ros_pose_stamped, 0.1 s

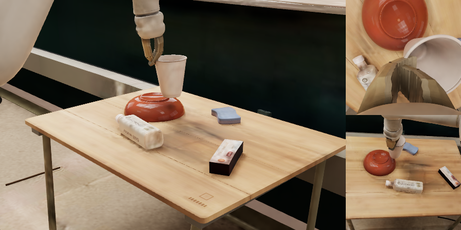R 674 104 179, 14 -8 -99, 86 -49 16, 6. Camera -244 -952 513, 64 69 -34, 73 -68 0
pose: {position: {x: 0.6739, y: 0.1041, z: 0.1795}, orientation: {x: 0.863, y: 0.498, z: 0.040, w: 0.068}}
gripper: {position: 0.0064}

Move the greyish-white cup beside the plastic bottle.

pose: {position: {x: 0.6735, y: 0.0753, z: 0.1766}, orientation: {x: 0.877, y: 0.474, z: 0.037, w: 0.069}}
gripper: {position: 0.0003}
